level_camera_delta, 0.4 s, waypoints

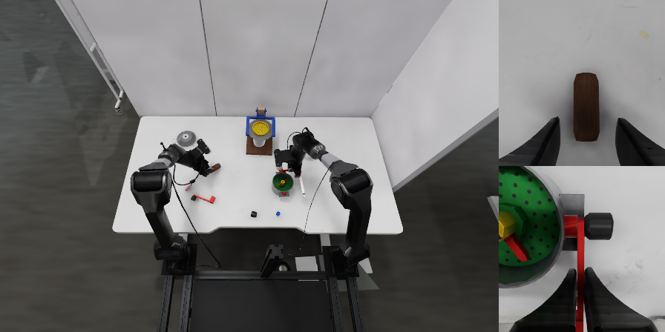R 185 975 511, -7 100 -1, -8 1 100, 5. L -176 992 530, 46 86 22, 56 -9 -82, 42. Camera 1043, 1 88 47, 100 -1 0

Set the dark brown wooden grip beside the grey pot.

R500500500500500500495 L508529502501499501501
